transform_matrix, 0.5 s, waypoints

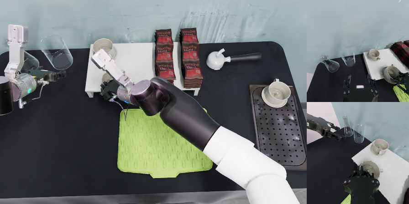R 568 194 117, 49 62 -61, 77 -63 -2, 5. L 589 363 173, 73 -9 -68, -12 -99 0, 69. Camera 149 1 862, 43 3 -90, 3 -100 -2
right matrix: 0.400 0.773 0.493 0.568 0.458 -0.634 0.623 0.194 0.794 -0.023 -0.608 0.117; gripper: 0.005
left matrix: 0.676 -0.124 0.727 0.589 -0.088 -0.992 -0.088 0.363 0.732 -0.005 -0.681 0.173; gripper: 0.069

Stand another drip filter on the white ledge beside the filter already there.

right matrix: 0.383 0.776 0.501 0.601 0.464 -0.631 0.623 0.198 0.799 -0.006 -0.601 0.125; gripper: 0.000
left matrix: 0.676 -0.124 0.726 0.589 -0.089 -0.992 -0.087 0.362 0.732 -0.006 -0.682 0.173
